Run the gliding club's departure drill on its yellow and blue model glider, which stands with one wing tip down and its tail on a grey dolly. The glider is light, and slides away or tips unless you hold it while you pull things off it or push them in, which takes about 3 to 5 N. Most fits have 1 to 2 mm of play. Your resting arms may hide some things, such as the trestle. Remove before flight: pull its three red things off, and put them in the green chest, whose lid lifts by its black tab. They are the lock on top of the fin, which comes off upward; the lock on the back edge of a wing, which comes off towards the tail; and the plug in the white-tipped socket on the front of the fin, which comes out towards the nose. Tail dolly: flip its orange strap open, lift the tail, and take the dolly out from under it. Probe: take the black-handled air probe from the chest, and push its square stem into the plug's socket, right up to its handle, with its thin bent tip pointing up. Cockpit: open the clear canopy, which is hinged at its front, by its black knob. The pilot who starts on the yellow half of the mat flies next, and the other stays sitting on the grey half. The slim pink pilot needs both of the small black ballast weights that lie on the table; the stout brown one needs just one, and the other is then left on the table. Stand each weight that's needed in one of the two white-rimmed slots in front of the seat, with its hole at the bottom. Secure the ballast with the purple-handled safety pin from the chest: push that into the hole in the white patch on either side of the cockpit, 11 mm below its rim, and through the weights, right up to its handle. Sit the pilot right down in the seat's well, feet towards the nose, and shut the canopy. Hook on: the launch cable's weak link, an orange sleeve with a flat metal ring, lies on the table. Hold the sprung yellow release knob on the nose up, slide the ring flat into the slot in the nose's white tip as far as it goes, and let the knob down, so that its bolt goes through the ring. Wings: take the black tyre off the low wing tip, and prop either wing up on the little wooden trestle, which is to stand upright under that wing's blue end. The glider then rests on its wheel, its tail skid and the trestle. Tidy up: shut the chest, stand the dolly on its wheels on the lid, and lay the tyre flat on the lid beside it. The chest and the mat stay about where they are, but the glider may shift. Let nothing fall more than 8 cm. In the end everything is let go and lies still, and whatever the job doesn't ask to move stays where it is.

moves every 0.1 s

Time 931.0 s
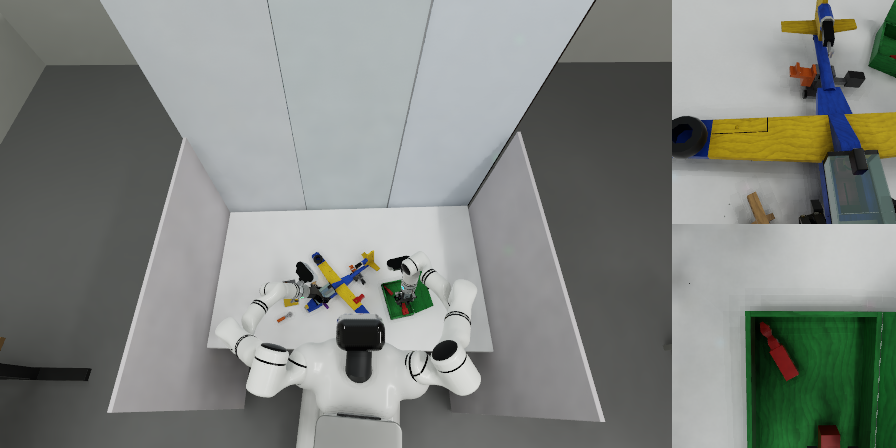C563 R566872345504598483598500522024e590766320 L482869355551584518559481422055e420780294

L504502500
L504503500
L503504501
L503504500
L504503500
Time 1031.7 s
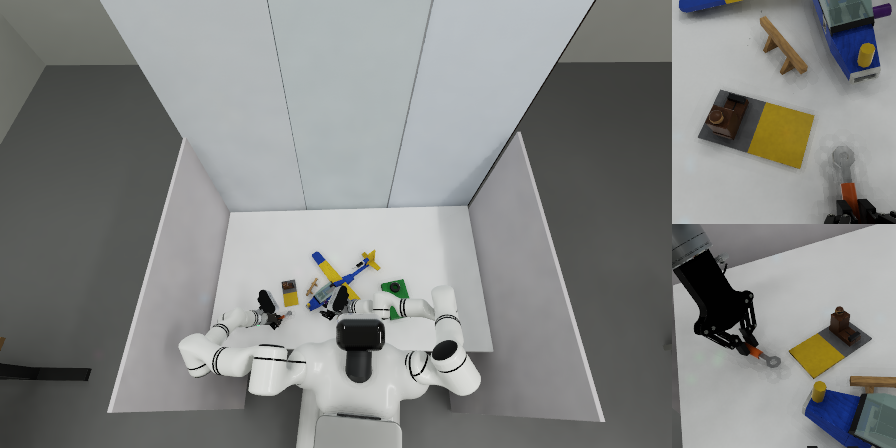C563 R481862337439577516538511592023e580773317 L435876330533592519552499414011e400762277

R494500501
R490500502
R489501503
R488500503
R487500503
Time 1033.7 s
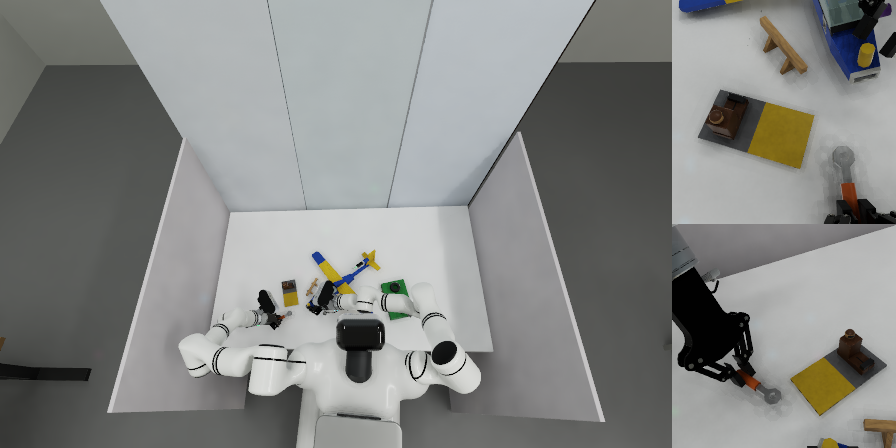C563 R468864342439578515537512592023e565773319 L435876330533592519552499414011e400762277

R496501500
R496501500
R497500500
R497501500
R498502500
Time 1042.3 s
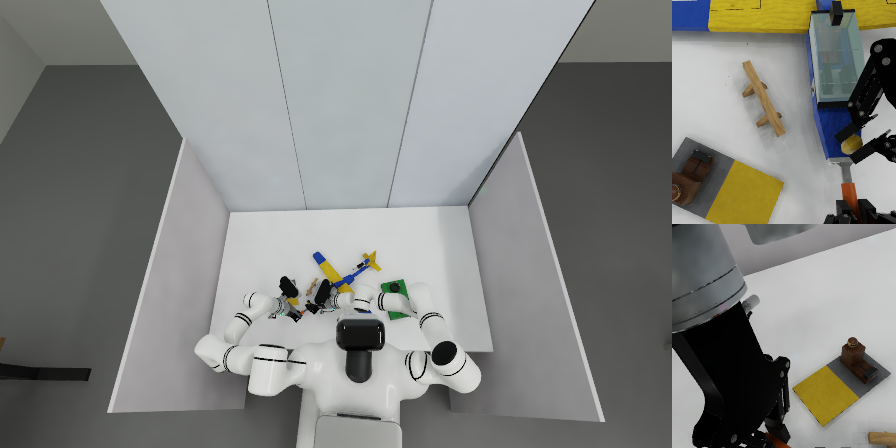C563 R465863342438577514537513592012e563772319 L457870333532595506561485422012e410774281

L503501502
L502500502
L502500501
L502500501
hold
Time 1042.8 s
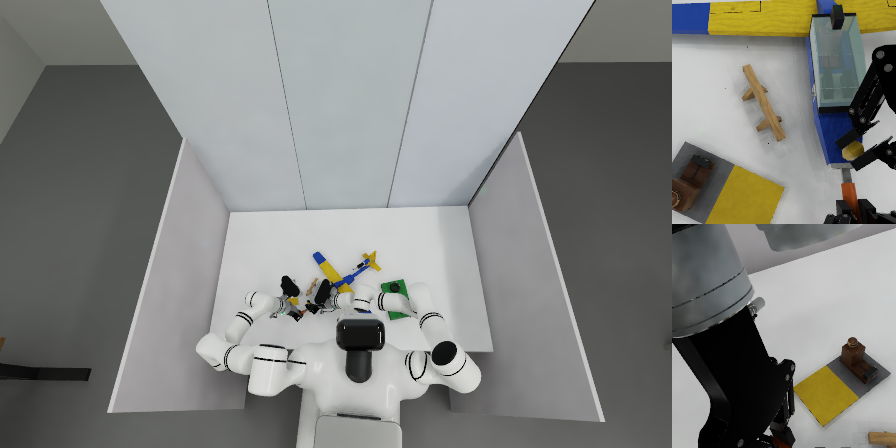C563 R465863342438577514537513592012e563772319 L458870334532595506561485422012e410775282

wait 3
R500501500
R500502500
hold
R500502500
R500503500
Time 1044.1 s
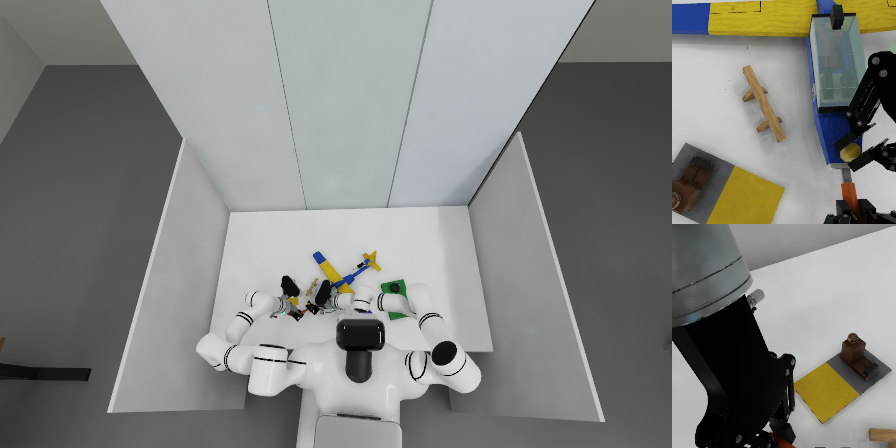C563 R465865342438577514537513592013e562773319 L458870334532595506561485422012e410775282

R500501500500500500518
R500500500500500500514
hold
hold
hold
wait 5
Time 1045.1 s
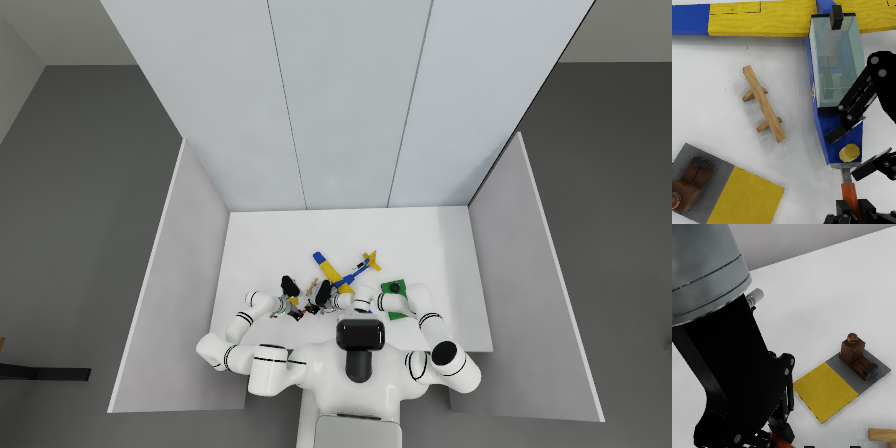C563 R465865342438577514537513592027e562773319 L458870334532595506561485422012e410775282

R501498500 L500500500500500500514
R503497500 L500500500500500500511
R504498501 L499500500500500500507
R505499502
R504497501
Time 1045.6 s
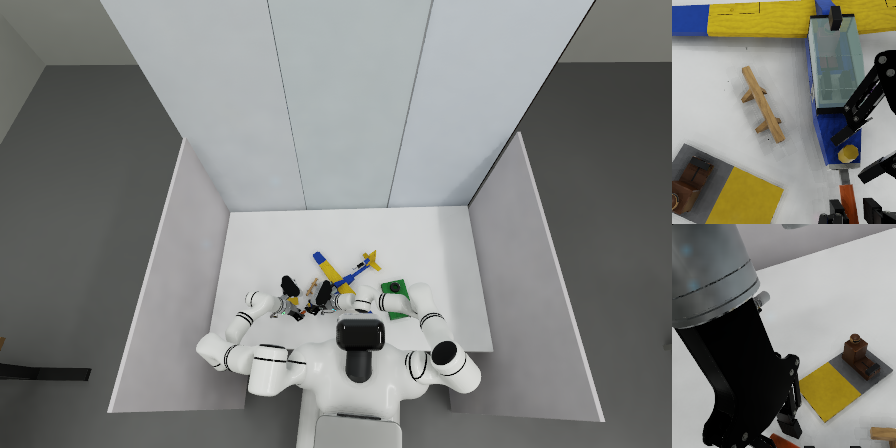C563 R466864341438577514537513592027e564773319 L458870334532595506561484422022e410775282

R504497502
R504498502
R504498502
R504498502
R504498502
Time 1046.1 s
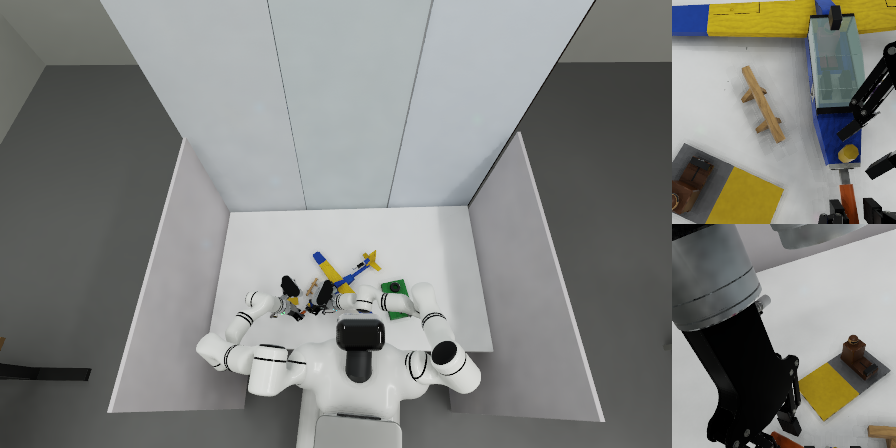C563 R467862341438577514537513592027e565773319 L458870334532595506561484422022e410775282

R504498502
R504498502
R504498502
R504498502
R504498502
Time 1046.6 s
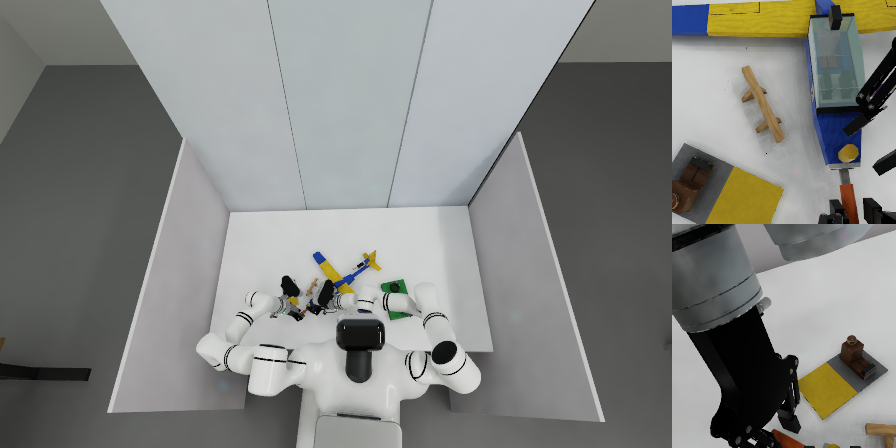C563 R468861341438577514537513592027e567772319 L458870334532595506561484422022e410775282

R503499502
R503499502
R503499501
R503500502
R502501502
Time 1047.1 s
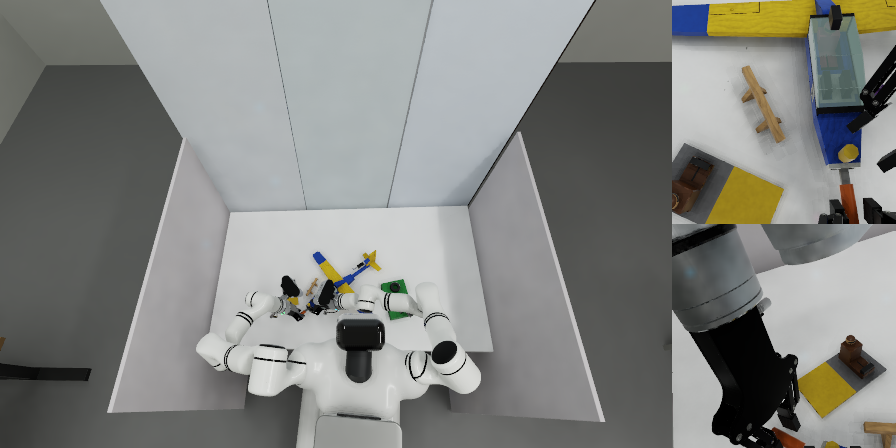C563 R468860341438577514537513592027e568772319 L458870334532595506561484422022e410775282

R502500502
R502500502
R502501502
R501501502
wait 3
R503498499e505502498
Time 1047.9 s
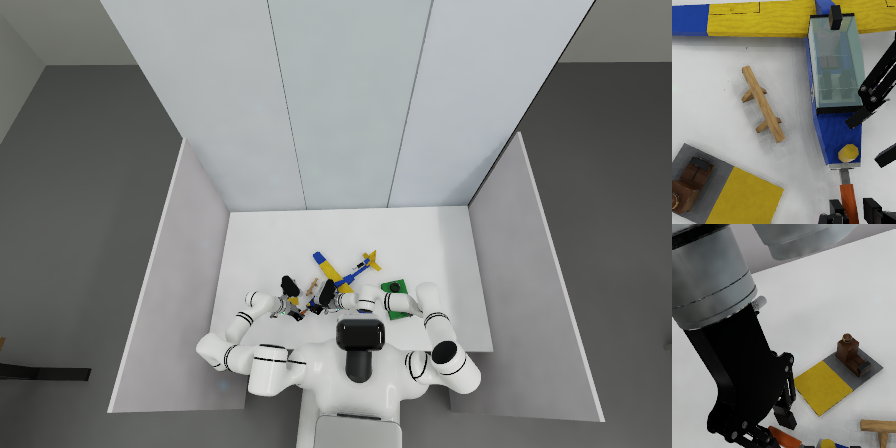C563 R469860341438577514537513592027e570773319 L458870334532595506561484422022e410775282

R512494498e517505494
R524490498e529508490
R533488500e536508486
R533489501e534507484
R525494501e523504488
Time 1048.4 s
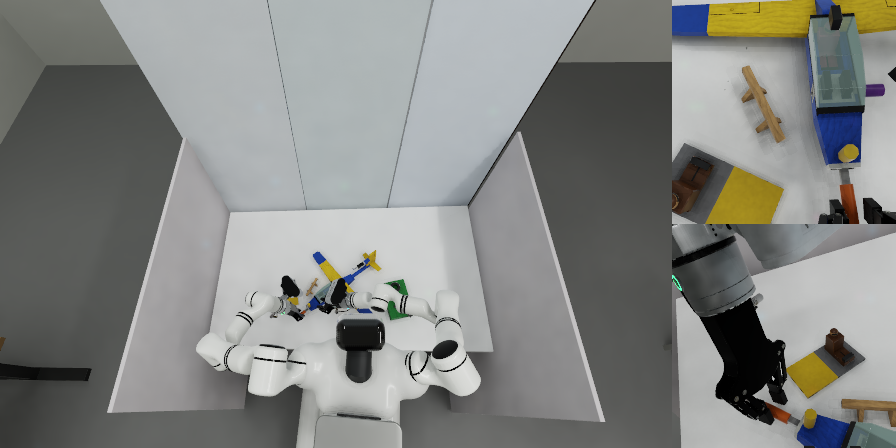C563 R480854341438577514536512592027e581776314 L458870334532595506561484422022e410775282

R512499500e510502495
R504500500
hold
hold
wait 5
L500498500
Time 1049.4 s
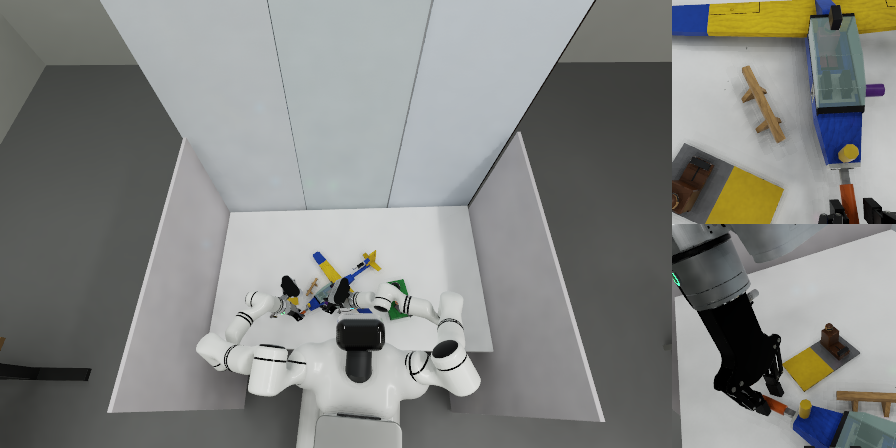C563 R482854341438577514537513592027e584776313 L458870334532595506561485422022e410775282

L499496500
L498494500
L498492499
L498491499
L498491499
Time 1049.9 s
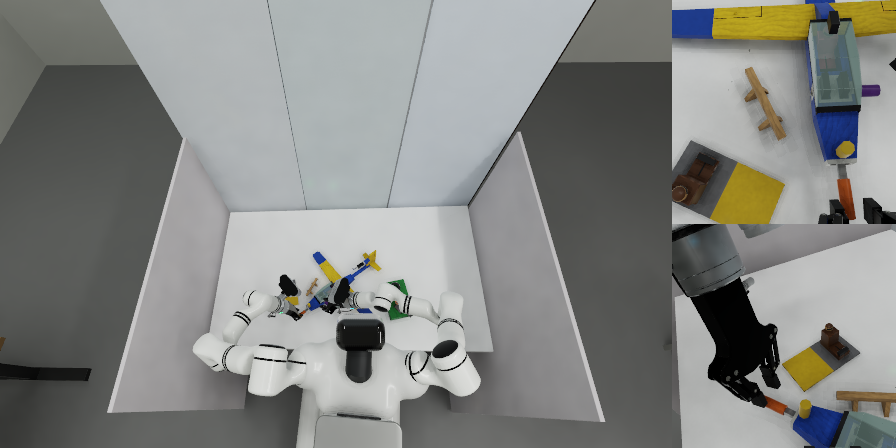C563 R482854341438577514537513592027e584776313 L456867334532595506561485422022e409773281

L499494500
L500497500
hold
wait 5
L495496513503495500500e501501497
L483489537508486502500e502504495
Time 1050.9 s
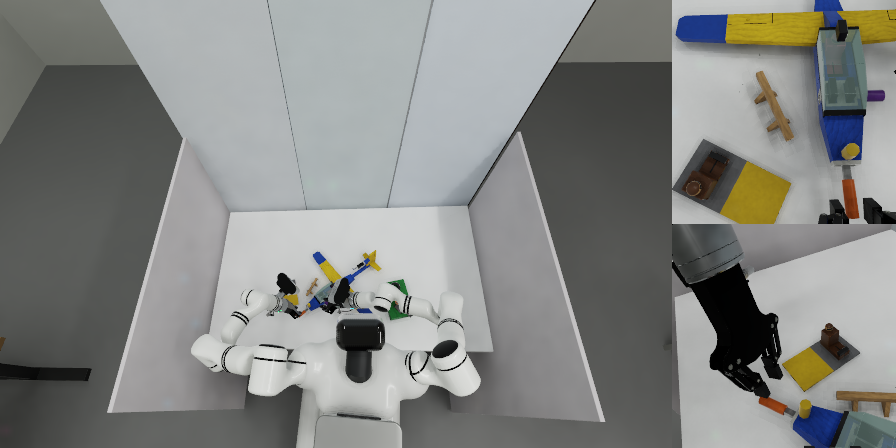C563 R482854341438577514537513592027e584776313 L454864338531594511566487426022e408773281

L479487542509484503500e503504495
L490493522506493501500e502503497
L499499504
hold
hold
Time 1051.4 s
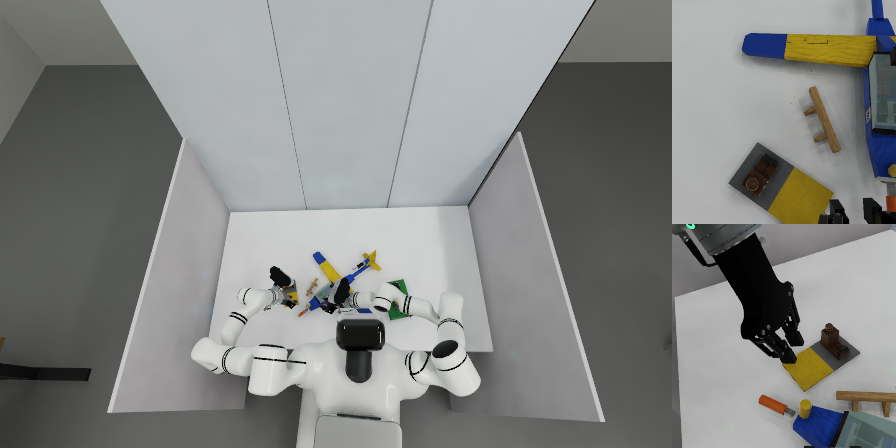C563 R482854341438577514537513592027e584776313 L450861346528594520573493432022e409774279

hold
L502502502500498500500e502503501
L506507510502495500500e507508502
L512511519505492501500e514514503
L519513525506490500500e519518504
L526511529508490499500e523520505
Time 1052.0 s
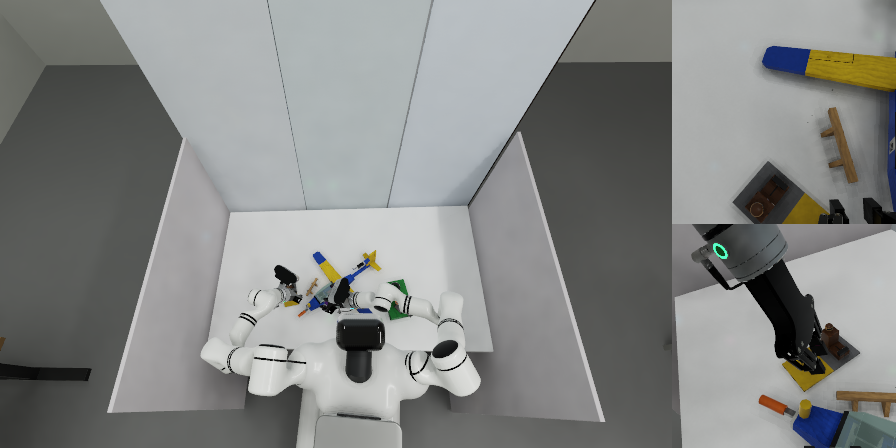C563 R482854341438577514537513592027e584776313 L456866354524592531582497443022e414779280

L529508530509490498500e524519504
L530505527509492497500e523517504
L527501522507494497500e520513503
L518500513504497498500e513508503
L508500506e505503502
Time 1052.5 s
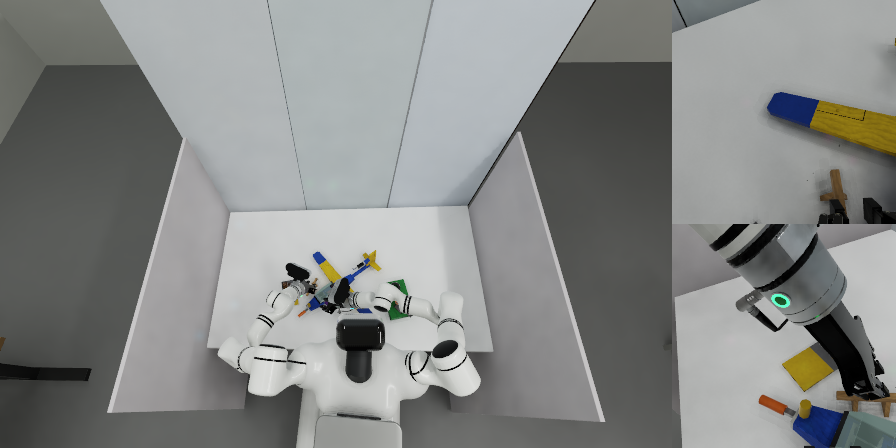C563 R482854341438577514537513592027e584776313 L468867365524587544588499453022e424786281

hold
hold
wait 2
L501503502
L502505504
L503506506
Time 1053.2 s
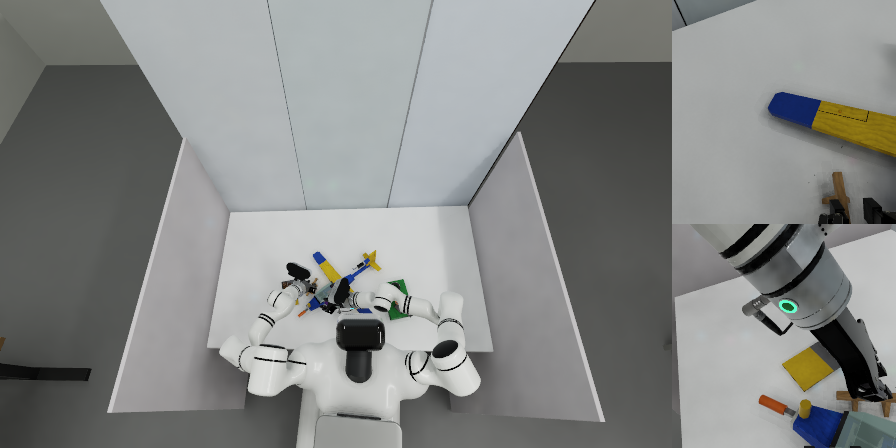C563 R482854341438577514537513592027e584776313 L468868366524587544588499453022e425786283

L504507507
L505508508
L506509508
L506508508
L505508507
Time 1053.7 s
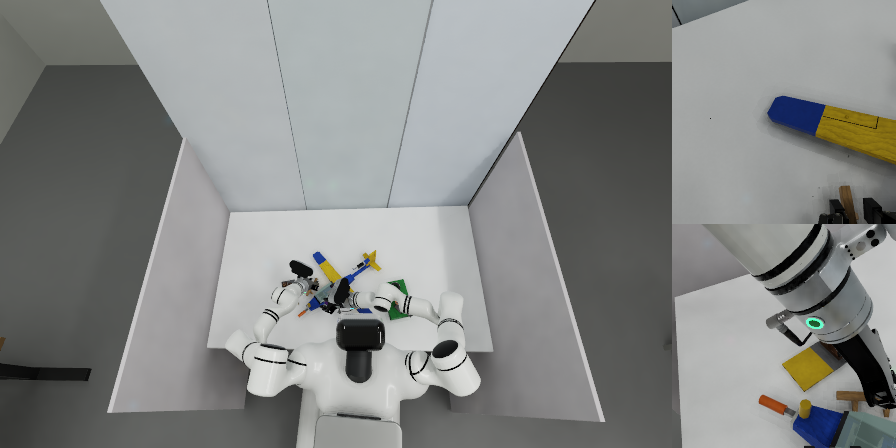C563 R482854341438577514537513592027e584776313 L470873370524587544588500453022e428787287

L503505505
L503505504
L503505504
L504505504
L502503503
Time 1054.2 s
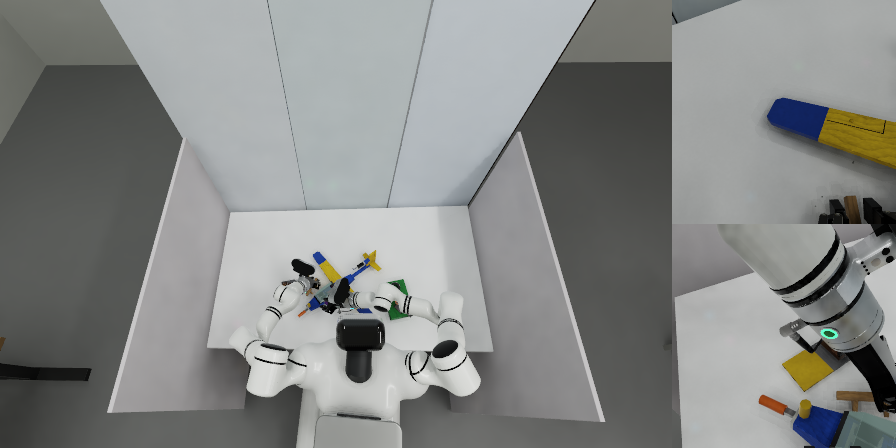C563 R482854341438577514537513592027e584776313 L471875373524587544588500453022e430787290

L502503502
L502505502
L503505502
L502503501
L501502501
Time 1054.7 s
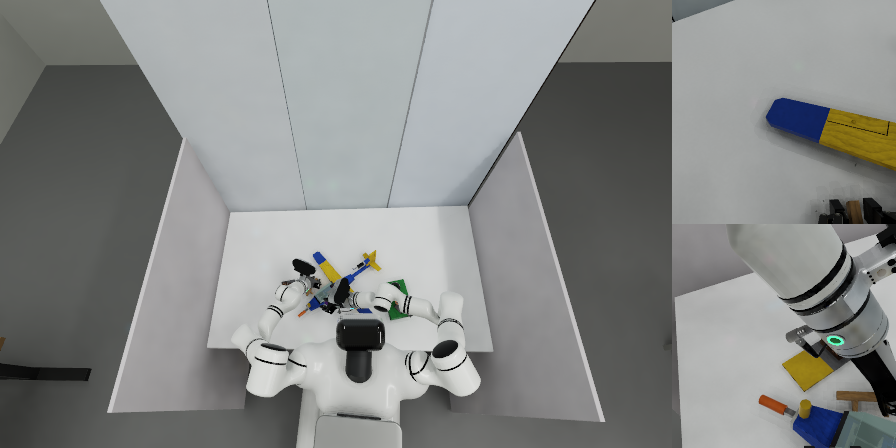C563 R482854341438577514537513592027e584776313 L472877374524587544588500453022e431788291

L501502501
L501501500500500500478
L501500500500501500478
L500500500500501500489
L500500500500500500493
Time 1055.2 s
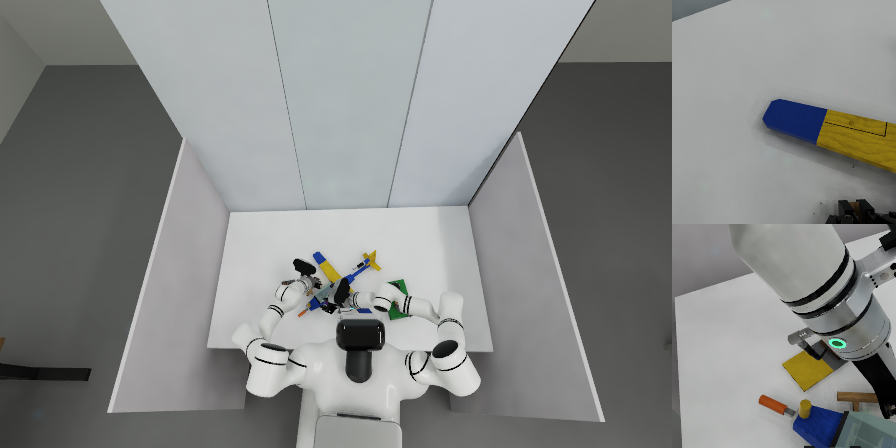C563 R482854341438577514537513592027e584776313 L473878374524586544588499453008e432788291

L498500500500499501492
L499500500500500500492
L501497499
L500494500
L499491500
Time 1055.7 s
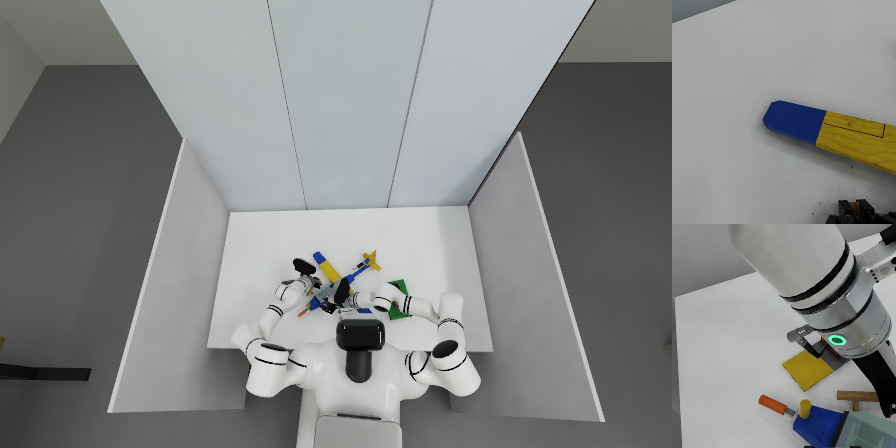C563 R482854341438577514537513592027e584776313 L473876373525586544588499453008e431787291

L499489500
L498492500
L498495501
L498498501
hold
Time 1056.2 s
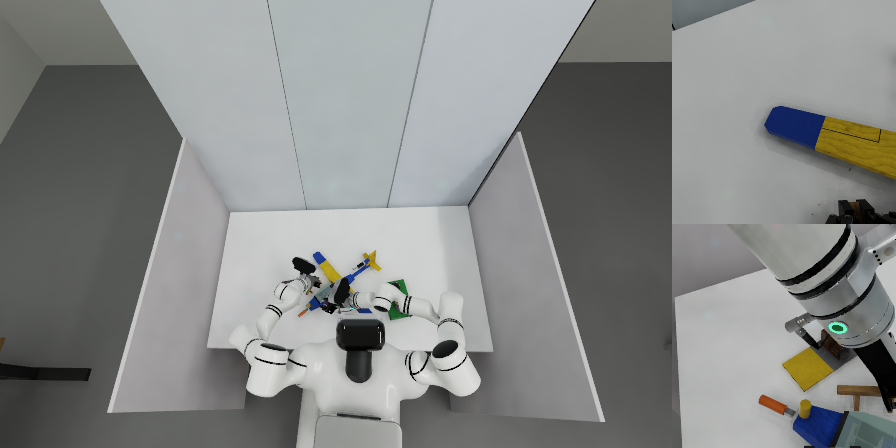C563 R482854341438577514537513592027e584776313 L472873374524587544588499453008e430787292

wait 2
L498500504e502500503
L495503514500500501492e504497513
L493505525499498501492e508493525
L493502535e511490532
L492498538501497499492e513488532
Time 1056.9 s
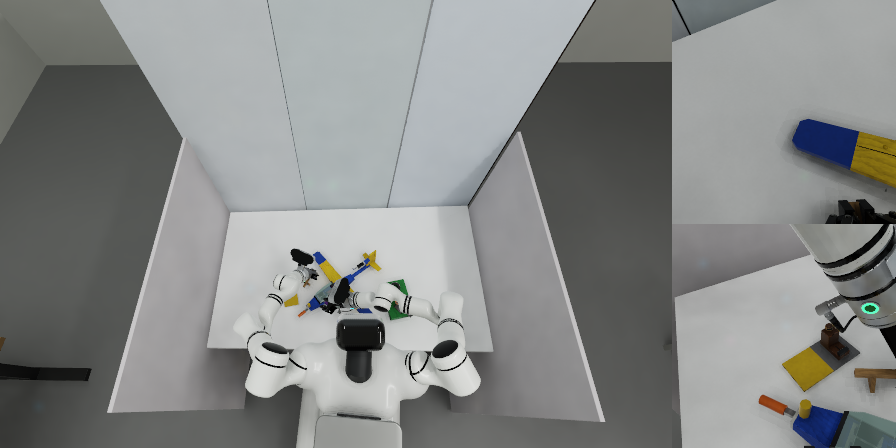C563 R482854341438577514537513592027e584776313 L468875385522587544589500454008e433784300

L493495533501496499492e512489527
L496496522501497499492e509492518
L500498510e504496508
L501500501
hold
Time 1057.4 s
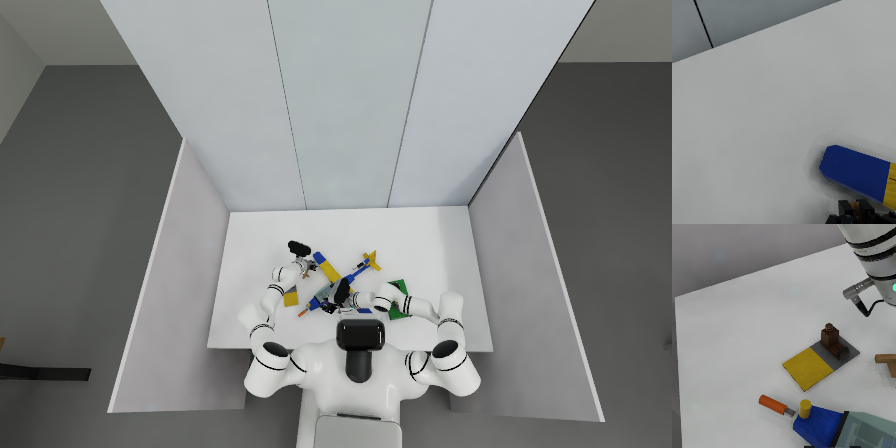C563 R482854341438577514537513592027e584776313 L467873392522586546591500458008e436781307

hold
hold
hold
L500503500
L500505500
L501506499
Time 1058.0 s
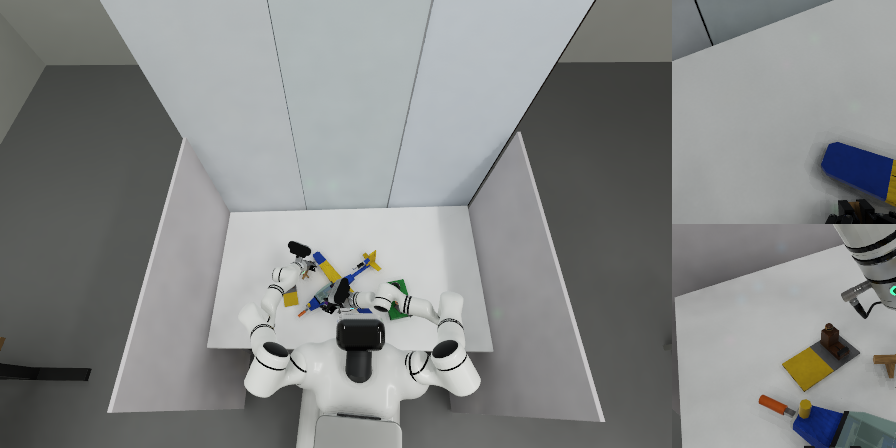C563 R482854341438577514537513592027e584776313 L466875392521586546590500457009e437781307

L502506500
L502505500
L502504501
L502504501500500500492
L501502501
